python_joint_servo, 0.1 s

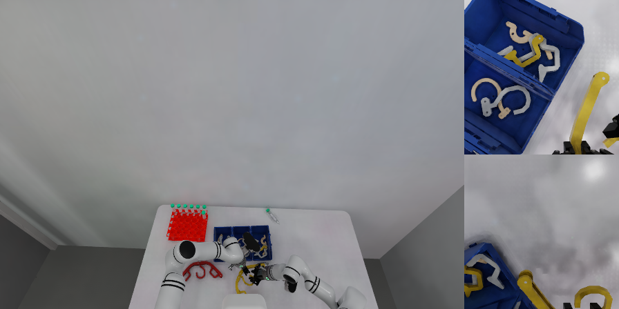R joints 29 101 -122 -105 44 75 170, 309 -48 94, 21 41 -89, -91 40 -3, 26. L joints -92 -98 -8 -65 -101 45 164, 344 -10 76, 9 -15 -98, -84 -55 1, 12. Camera -58 28 1317, 68 1 -73, -1 -100 -2
right.servo_j([0.509, 1.764, -2.124, -1.833, 0.764, 1.302, 2.967])
right.gripper.move(0.026)
left.servo_j([-1.614, -1.712, -0.145, -1.139, -1.755, 0.791, 2.861])
left.gripper.move(0.012)

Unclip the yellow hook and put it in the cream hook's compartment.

right.servo_j([0.523, 1.798, -2.146, -1.775, 0.736, 1.280, 2.961])
left.gripper.move(0.000)
